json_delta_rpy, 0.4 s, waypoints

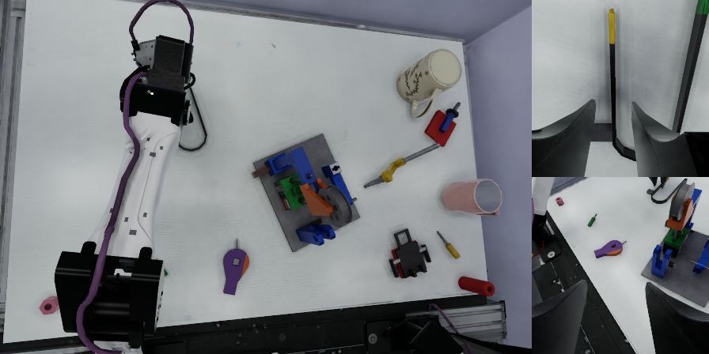R 94 -156 320, 51 84 -21, 83 -54 -15, 54. L 506 249 25, 39 12 -91, 32 -95 1, 34. Camera 297 199 700, 12 -23 -97, -2 -97 23

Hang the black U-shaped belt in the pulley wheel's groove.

{"right": {"position": {"x": 0.2, "y": 0.1, "z": -0.2}, "rotation": {"roll": -0.1, "pitch": 0.0, "yaw": 0.0}, "grip": 0.67}, "left": {"position": {"x": -1.2, "y": -1.0, "z": -0.2}, "rotation": {"roll": 0.0, "pitch": 0.0, "yaw": 0.5}, "grip": 0.00}}
